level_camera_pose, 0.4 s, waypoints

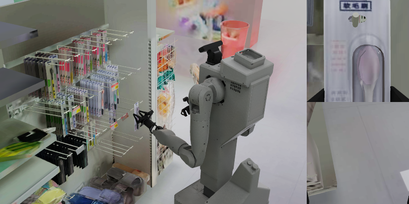R 269 1529 2784, -45 62 65, 74 -15 66, 89. L -121 1356 2434, -75 -45 48, 54 0 84, 56. Base. Camera 1953, 0 46 89, 100 0 0
R567882946455562565574485566089 L470839859425455548554500584056 B500500500

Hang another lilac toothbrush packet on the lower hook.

L444840872425455549554500584047
